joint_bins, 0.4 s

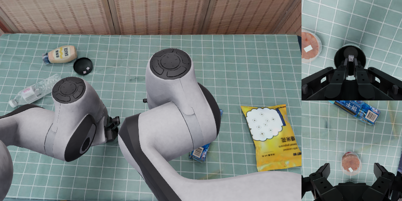R joints 12 -21 19 -153 10 133 65, 335 -46 202, 0 0 -100, -100 -6 0, 85. L joints -21 -13 6 -166 1 153 105, 330 152 103, -1 -2 -100, -23 97 -1, 10. Camera 141 -27 850, 37 3 -93, 2 -100 -3

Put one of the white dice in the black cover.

128 128 128 128 128 128 128 255 127 128 130 128 129 128 127 0
